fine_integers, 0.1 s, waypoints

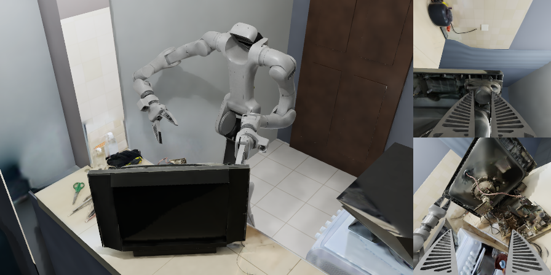R 441 -90 274, 32 89 -32, 44 -44 -78, 119. L 538 407 382, 88 47 0, 0 0 100, 33. Camera 1511 1123 1347, -61 -55 -56, -67 74 0
44138,-9013,27401,-19302,-2485,-6361,11897,53774,40744,38236,9404,15618,15540,3318

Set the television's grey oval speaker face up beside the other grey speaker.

44487,-9157,27542,-19250,-2478,-6423,11896,53729,40778,38239,9392,15546,15583,2409
